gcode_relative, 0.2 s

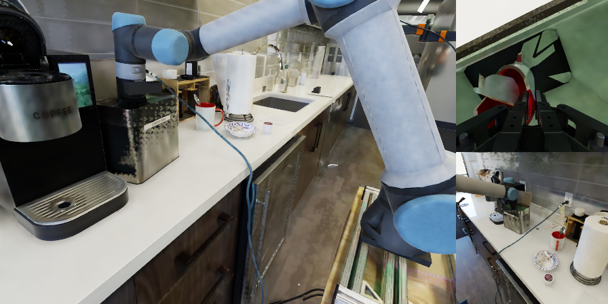R 707 182 119, 8 0 -100, 22 98 1, 7. Camera 124 636 378, 45 -79 -41, -85 -52 6

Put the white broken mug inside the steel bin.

G91 G1 X0.0 Y0.6 Z-0.2 A0.0 B0.0 C0.0 S0.2
